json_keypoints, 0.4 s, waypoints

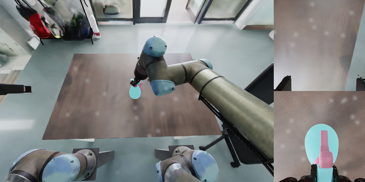R 429 -18 224, 16 20 -97, -78 62 0, 20. L 272 414 426, 48 -1 -88, -1 100 -1, 87. Camera 81 -4 754, 48 -3 -88, -3 -100 2
{"right": {"points": [408.8, -42.6, 340.1, 444.2, -30.6, 224.4, 413.1, -5.8, 224.3]}, "left": {"points": [214.4, 414.8, 531.2, 271.9, 467.2, 425.2, 272.5, 360.0, 426.8]}}

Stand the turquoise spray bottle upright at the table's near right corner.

{"right": {"points": [385.4, -162.6, 338.5, 412.7, -144.6, 222.6, 397.1, -132.0, 222.6]}, "left": {"points": [214.6, 414.9, 531.4, 272.0, 467.2, 425.5, 272.6, 360.1, 427.1]}}
